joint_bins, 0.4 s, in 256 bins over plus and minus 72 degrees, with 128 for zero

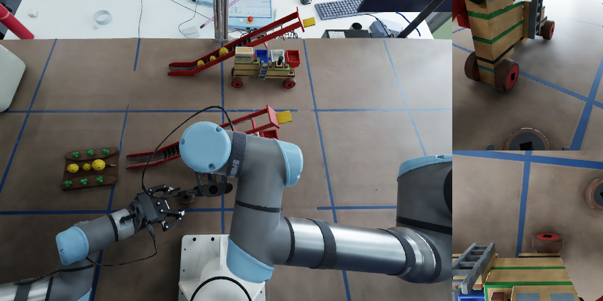R joints 16 -42 99 -99 87 -107, 359 29 141, 26 3 -97, -10 99 0, 64. L joints -2 -100 -88 -177 -69 -18, 238 136 28, 38 -70 -61, -88 -47 0, 69. Camera 184 -5 699, 32 -2 -95, -3 -100 1

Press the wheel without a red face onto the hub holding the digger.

128 128 128 128 128 128 68 128 128 129 128 128 128 83
